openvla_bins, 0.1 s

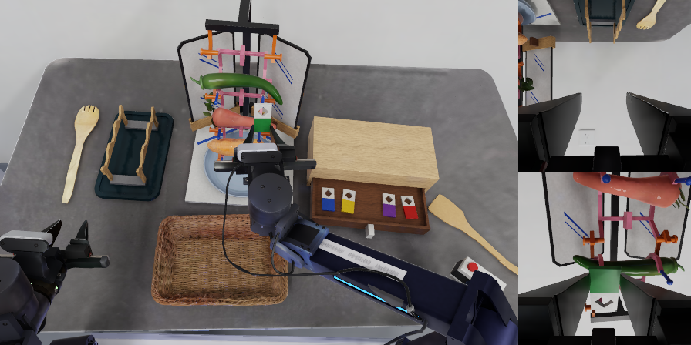R 6 -76 669, -5 -85 53, -100 2 -5, 29. L -322 93 633, -2 -59 80, -100 -1 -3, 39. Camera 860, 4 -48 -88

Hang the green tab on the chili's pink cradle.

128 127 131 130 128 126 0 128 128 128 128 128 128 117
